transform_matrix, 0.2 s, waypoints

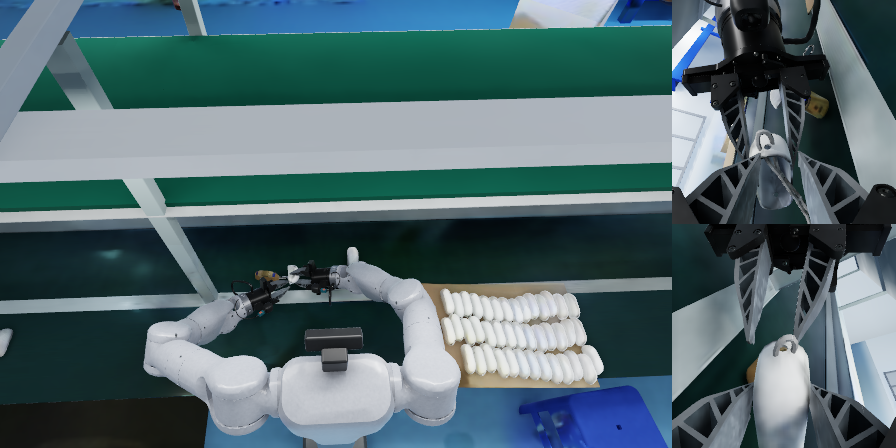R 476 133 74, 19 94 -28, 44 17 88, 30. L 449 157 77, 53 -82 -22, -43 -3 -90, 25. Camera -173 9 1390, 55 -3 -83, -4 -100 0
right matrix: -0.879 0.437 0.191 0.476 0.291 0.174 0.941 0.133 0.377 0.883 -0.280 0.074; gripper: 0.030
left matrix: -0.733 -0.425 0.531 0.449 -0.576 -0.027 -0.817 0.157 0.362 -0.905 -0.225 0.077; gripper: 0.025

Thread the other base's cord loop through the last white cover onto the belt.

right matrix: -0.878 0.432 0.204 0.480 0.309 0.187 0.933 0.128 0.365 0.882 -0.298 0.069; gripper: 0.016
left matrix: -0.745 -0.421 0.517 0.448 -0.553 -0.043 -0.832 0.142 0.372 -0.906 -0.200 0.085; gripper: 0.027
